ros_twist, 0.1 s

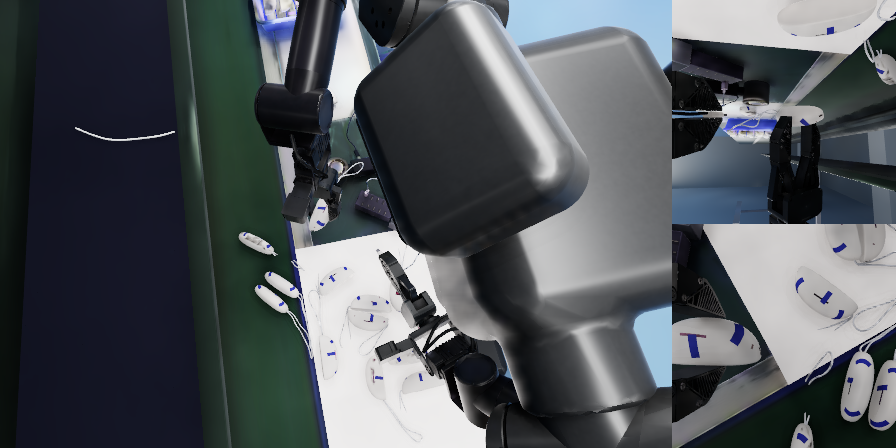R 158 -231 113, -2 17 -99, 87 -48 -10, 44. L 35 -85 130, 26 -95 -18, 2 -18 98, 5. Camera 194 122 1040, -7 -32 -94, -98 20 0

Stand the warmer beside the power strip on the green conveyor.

right_twist: {linear: {x: 0.094, y: -0.059, z: -0.037}, angular: {x: 0.44, y: 0.37, z: -1.06}}
right_gripper: {position: 0.000}
left_twist: {linear: {x: 0.026, y: -0.060, z: -0.047}, angular: {x: 0.39, y: -0.98, z: -0.48}}
left_gripper: {position: 0.000}
